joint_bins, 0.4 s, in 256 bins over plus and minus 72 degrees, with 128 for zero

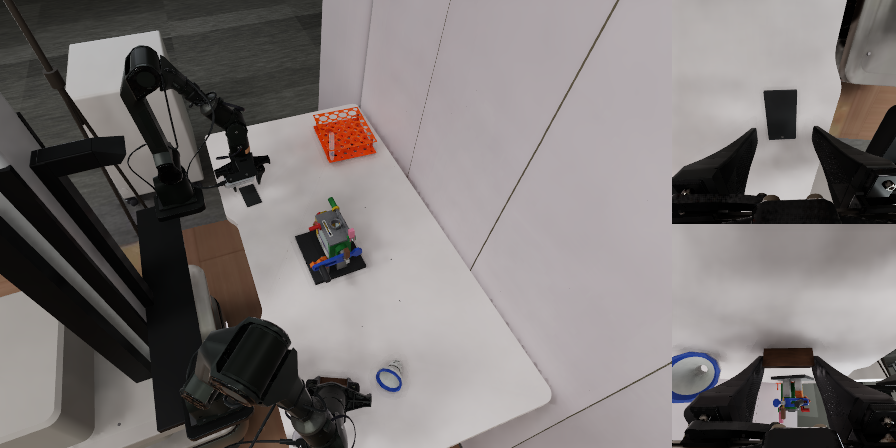R joints -47 110 -36 53 49 24, 232 -354 25, 27 58 -77, -90 43 0, 61. L joints -3 88 -29 1 36 83, 191 297 54, -2 0 -100, -100 -7 2, 69. Camera 134 -627 959, 22 58 -78, 93 -36 0

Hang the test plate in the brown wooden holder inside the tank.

128 128 128 128 128 128 53 128 129 128 128 127 128 180
